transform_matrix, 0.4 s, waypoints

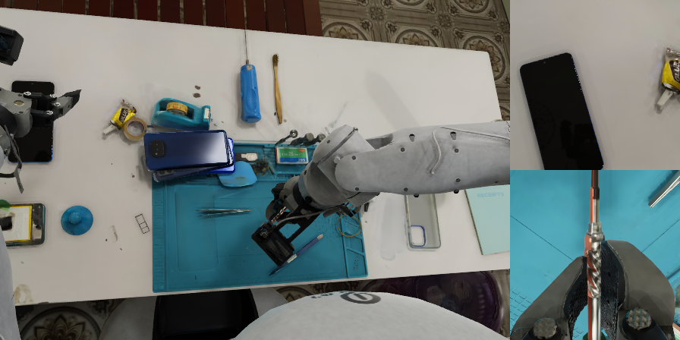R 270 -68 79, -15 16 -98, 75 67 -1, 6. L 460 343 209, 79 -23 -57, -26 -96 2, 120. Camera 153 196 852, 25 -27 -93, -7 -96 26
right matrix: -0.650 0.746 -0.148 0.270 0.729 0.666 0.157 -0.068 0.215 -0.006 -0.977 0.079; gripper: 0.006
left matrix: 0.556 -0.262 0.788 0.460 -0.135 -0.965 -0.225 0.343 0.820 0.019 -0.572 0.209; gripper: 0.120

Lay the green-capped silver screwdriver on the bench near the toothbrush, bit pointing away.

right matrix: -0.320 0.945 -0.063 0.321 0.925 0.326 0.198 -0.094 0.207 0.005 -0.978 0.144; gripper: 0.000
